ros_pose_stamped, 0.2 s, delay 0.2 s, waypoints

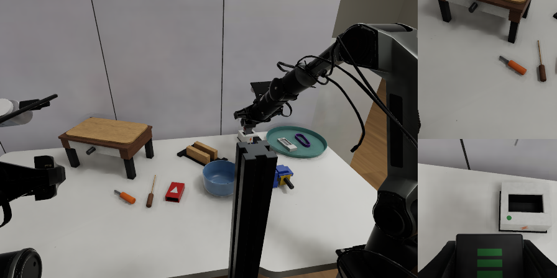R 506 -207 124, 66 15 -73, 16 -99 -6, 40. L 110 290 264, 84 -8 -54, -5 -100 6, 100. Camera -224 70 498, 85 -16 -50, -18 -98 0
right_pose: {position: {x: 0.5057, y: -0.2073, z: 0.1235}, orientation: {x: -0.929, y: -0.061, z: -0.361, w: 0.058}}
right_gripper: {position: 0.0398}
left_pose: {position: {x: 0.1102, y: 0.2901, z: 0.2642}, orientation: {x: 0.878, y: -0.010, z: 0.477, w: 0.038}}
left_gripper: {position: 0.0998}

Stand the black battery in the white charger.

right_pose: {position: {x: 0.5337, y: -0.2286, z: 0.1108}, orientation: {x: -0.933, y: -0.054, z: -0.353, w: 0.039}}
right_gripper: {position: 0.0000}
